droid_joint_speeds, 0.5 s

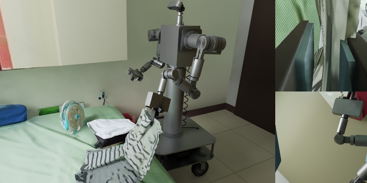R joints 88 -71 63 74 -47 54 21, 290 -199 433, 38 92 5, -76 34 -55, 55. L joints -95 -97 93 -123 -153 -102 85, 403 451 362, 40 32 -86, 87 16 47, 11. Camera 855 1408 923, -33 -88 -34, -94 35 0

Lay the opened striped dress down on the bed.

[0.00, 0.00, 0.00, 0.00, 0.00, 0.00, 0.00, 0.33, -0.12, 0.00, -0.03, 0.17, 0.00, -0.04, 0.03, 1.00]
